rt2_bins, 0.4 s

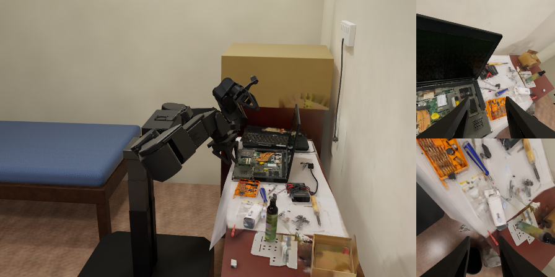R 416 -243 196, 42 0 -91, 77 -53 36, 36. L 489 149 289, 71 -56 -42, -35 -81 47, 44. Base. Camera 509 -1683 807, -12 93 -34, 99 12 0

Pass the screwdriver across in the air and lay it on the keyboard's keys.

0 128 128 128 128 128 128 164 128 128 128 128 128 128 140 131 113 128
